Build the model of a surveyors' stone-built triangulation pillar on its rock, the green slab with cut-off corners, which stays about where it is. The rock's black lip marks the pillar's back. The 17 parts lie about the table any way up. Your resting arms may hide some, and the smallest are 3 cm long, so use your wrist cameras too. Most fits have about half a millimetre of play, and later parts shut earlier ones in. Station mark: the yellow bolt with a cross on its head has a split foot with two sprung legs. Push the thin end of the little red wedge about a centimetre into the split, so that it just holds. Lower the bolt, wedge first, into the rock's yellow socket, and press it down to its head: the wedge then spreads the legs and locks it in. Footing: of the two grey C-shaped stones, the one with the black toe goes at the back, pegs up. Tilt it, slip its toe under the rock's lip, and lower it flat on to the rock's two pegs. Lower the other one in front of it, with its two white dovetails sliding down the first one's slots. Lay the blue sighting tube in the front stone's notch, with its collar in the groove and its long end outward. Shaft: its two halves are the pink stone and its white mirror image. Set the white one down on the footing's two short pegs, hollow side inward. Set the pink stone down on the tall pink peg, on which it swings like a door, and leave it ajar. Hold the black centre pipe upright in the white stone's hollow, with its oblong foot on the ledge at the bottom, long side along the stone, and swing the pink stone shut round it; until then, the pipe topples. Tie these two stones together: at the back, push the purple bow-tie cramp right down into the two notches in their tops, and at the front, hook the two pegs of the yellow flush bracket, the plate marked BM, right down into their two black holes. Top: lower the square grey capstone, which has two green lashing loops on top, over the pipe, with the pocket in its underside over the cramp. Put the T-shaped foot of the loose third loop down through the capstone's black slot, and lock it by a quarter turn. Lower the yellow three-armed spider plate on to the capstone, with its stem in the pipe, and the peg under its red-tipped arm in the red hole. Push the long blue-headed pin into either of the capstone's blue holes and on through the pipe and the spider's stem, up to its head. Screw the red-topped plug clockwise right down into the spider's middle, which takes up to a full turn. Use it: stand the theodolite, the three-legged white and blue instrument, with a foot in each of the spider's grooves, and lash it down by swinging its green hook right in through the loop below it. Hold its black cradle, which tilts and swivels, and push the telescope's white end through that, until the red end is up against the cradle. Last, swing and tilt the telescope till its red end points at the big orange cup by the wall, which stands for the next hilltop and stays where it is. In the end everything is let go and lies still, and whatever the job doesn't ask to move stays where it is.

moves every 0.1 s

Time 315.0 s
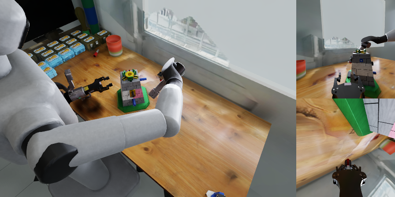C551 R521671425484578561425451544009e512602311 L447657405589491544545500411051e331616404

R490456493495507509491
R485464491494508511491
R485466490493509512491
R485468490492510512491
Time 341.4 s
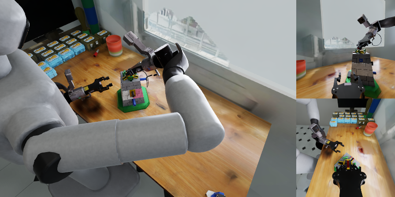C551 R476630396439564547561500579009e524573287 L447657405589491544545500411051e331616404

R500500499500516499492
R501500499500515500492
R501500499500515500492
R500501499500515500492
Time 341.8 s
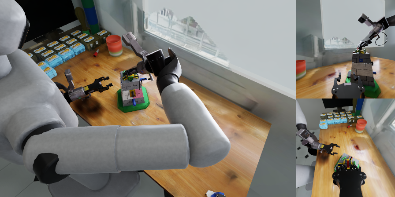C551 R476630397452565559578500563009e525574281 L447657405589491544545500411051e331616404

R500500499501515500492
R500500499500515500492
R500501499500515500492e500513492
R500500499500515500492e500514494
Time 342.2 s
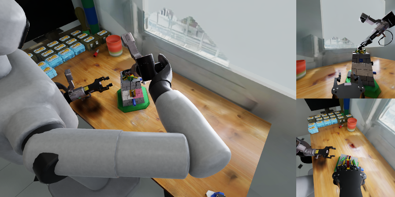C551 R476630397467564569590500544009e525577277 L447657405589491544545500411051e331616404

R500500499500515500492
R500500499500514500492
R499500499500514500492
R499500499500512500492
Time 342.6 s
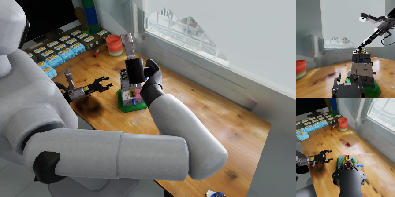C551 R477630397482565574597500523009e525580277 L447657405589491544545500411051e331616404

R499501499500510500492
R499501500500508500492
R499500500500507500492
R499500499500507500492
